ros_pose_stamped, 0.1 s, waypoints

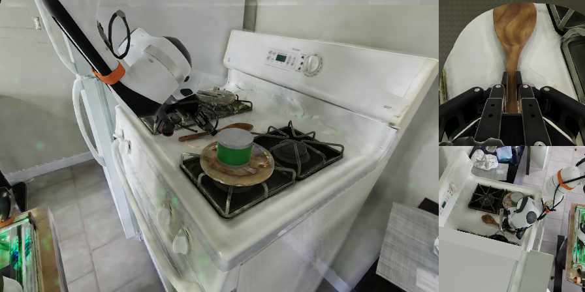R 599 135 18, 59 -16 -79, -26 -97 0, 14. Camera 231 -366 354, 53 66 -53, 80 -60 4
pose: {position: {x: 0.5991, y: 0.1353, z: 0.0182}, orientation: {x: 0.939, y: -0.124, z: 0.318, w: 0.041}}
gripper: {position: 0.0136}

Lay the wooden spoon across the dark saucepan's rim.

pose: {position: {x: 0.5500, y: 0.1488, z: 0.0393}, orientation: {x: 0.939, y: -0.126, z: 0.317, w: 0.041}}
gripper: {position: 0.0004}
